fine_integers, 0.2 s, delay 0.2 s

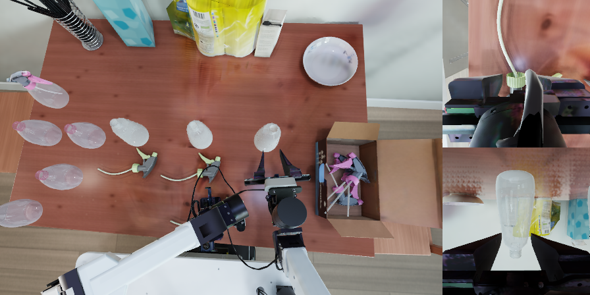R 409 -249 107, 95 12 -27, -13 99 0, 46. L 219 -80 15, -5 8 -100, 99 13 -4, 42. Camera 310 -146 713, 18 7 -98, 6 -100 -6
40911,-24891,10719,-1173,18428,919,4574,21938,-7980,1474,-20115,-22869,-446,4226

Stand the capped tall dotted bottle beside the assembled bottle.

40921,-24882,10696,-1172,18434,920,4560,22036,-8106,1619,-20180,-22934,-399,4213
